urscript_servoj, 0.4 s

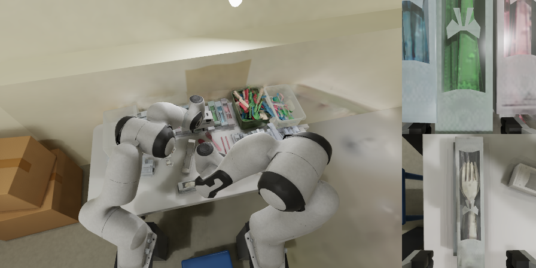R joints 12 0 34 -160 -1 159 -8, 263 -27 111, 1 -1 -100, 98 18 0, 62. L joints -24 44 -2 -99 2 143 7, 596 12 37, 0 0 -100, 19 -98 0, 61. Camera -164 -18 1148, 55 1 -84, -1 -100 -2
servoj([0.2091, -0.0026, 0.6021, -2.7842, -0.0168, 2.7832, -0.1422]) # right
rq_move(51) # right
servoj([-0.4259, 0.7766, -0.0298, -1.7234, 0.0362, 2.4973, 0.1174]) # left
rq_move(57) # left

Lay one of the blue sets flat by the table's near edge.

servoj([0.2071, 0.0008, 0.5980, -2.7790, -0.0171, 2.7824, -0.1440]) # right
rq_move(55) # right
servoj([-0.4259, 0.7732, -0.0298, -1.7284, 0.0362, 2.4973, 0.1173]) # left
rq_move(59) # left
